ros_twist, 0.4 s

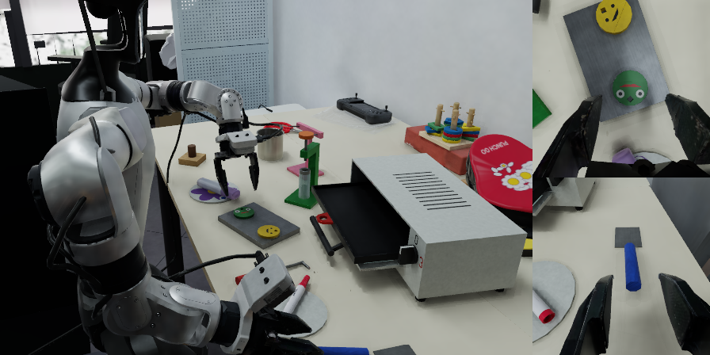R 189 -352 69, 90 -7 -43, -7 -100 1, 39. L 235 92 69, 0 -47 -88, -100 -2 1, 56. Camera -17 -776 510, 30 85 -42, 94 -33 0

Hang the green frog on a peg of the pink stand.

right_twist: {linear: {x: 0.000, y: 0.000, z: 0.000}, angular: {x: 0.00, y: 0.00, z: 0.00}}
right_gripper: {position: 0.040}
left_twist: {linear: {x: -0.001, y: -0.004, z: -0.018}, angular: {x: 0.00, y: 0.00, z: 0.00}}
left_gripper: {position: 0.057}
